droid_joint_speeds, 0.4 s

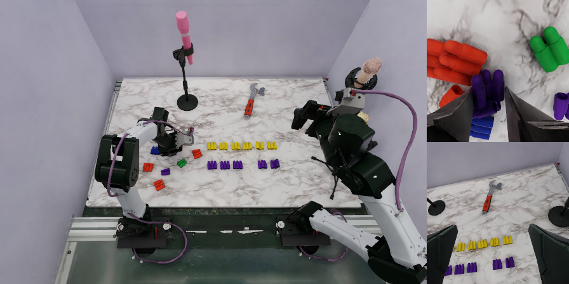R joints 33 45 73 -38 35 17, 242 -251 403, 99 -4 -15, -7 -98 -18, 87. L joints -10 102 61 -39 21 74, 325 225 21, 12 -37 -92, -99 -10 -9, 34. Camera -174 46 947, 51 -1 -86, -1 -100 0

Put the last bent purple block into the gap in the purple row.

[0.00, 0.00, 0.00, 0.00, 0.00, 0.00, 0.00, 0.00, -0.12, 0.25, -0.39, 0.00, 0.01, 0.78]
